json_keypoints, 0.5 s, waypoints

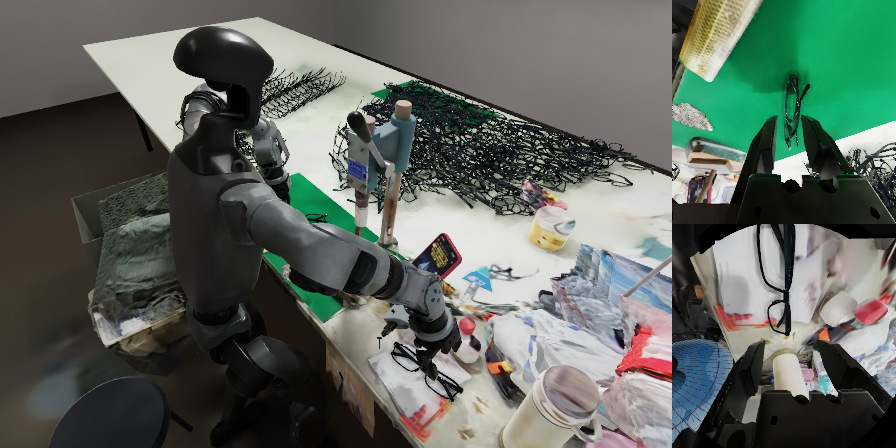R 181 -401 78, 21 -29 -93, 97 18 17, 59. L 182 146 52, 14 -12 -98, 63 78 0, 26. Camera -157 -570 665, 43 62 -65, 82 -57 0
{"right": {"points": [155.2, -366.4, 190.5, 142.5, -408.0, 71.9, 218.9, -394.0, 84.9]}, "left": {"points": [164.6, 159.5, 169.8, 196.0, 163.4, 51.8, 167.1, 127.7, 51.9]}}

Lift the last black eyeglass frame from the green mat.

{"right": {"points": [155.3, -366.5, 190.4, 142.1, -408.2, 71.8, 219.4, -394.1, 85.0]}, "left": {"points": [171.0, 158.7, 142.3, 205.0, 163.7, 24.9, 175.7, 126.6, 24.3]}}
